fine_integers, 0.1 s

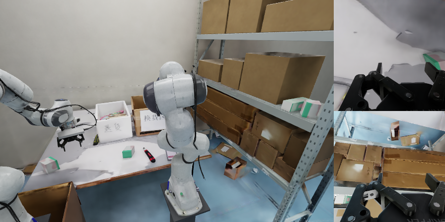R 366 -608 347, 12 -71 -69, 98 20 -3, 88. L 420 212 136, 0 3 -100, -29 96 3, 88. Camera -607 -98 808, 86 -29 -41, -32 -95 0
36622,-60812,34726,15374,19066,-6919,8840,41987,21157,13642,-4588,31065,488,8807

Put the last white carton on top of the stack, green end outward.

36861,-56630,33695,14822,19323,-6194,8840,41942,24658,14559,-6852,30698,79,8827
